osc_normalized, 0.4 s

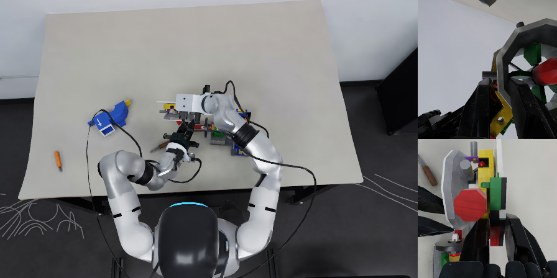R 403 18 213, 38 51 -77, 91 -7 40, 12. L 362 23 169, 91 -35 -20, 25 88 -39, 16. Camera -10 -36 1051, 34 0 -94, -1 -100 -1

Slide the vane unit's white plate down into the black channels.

[-0.004, -0.002, -0.013, -0.007, 0.010, 0.000, 1.00, -0.129, 0.096, 0.112, -0.173, 0.151, 0.025, 0.59]
